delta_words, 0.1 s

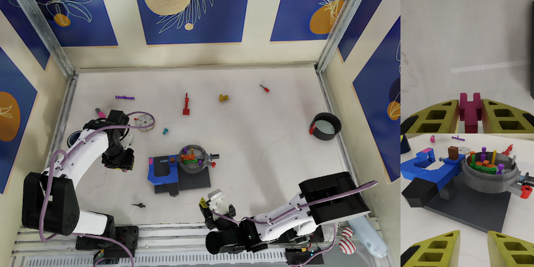R 13 884 276, -48 31 82, 86 -1 51, 22. L -275 886 388, 0 100 0, 100 0 -9, 18. Camera 977, -1 86 51, 100 1 0

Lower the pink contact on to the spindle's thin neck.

R right 0 tipaway 0 close 1 L right 19 up 13 away 6 cw 15 close 18
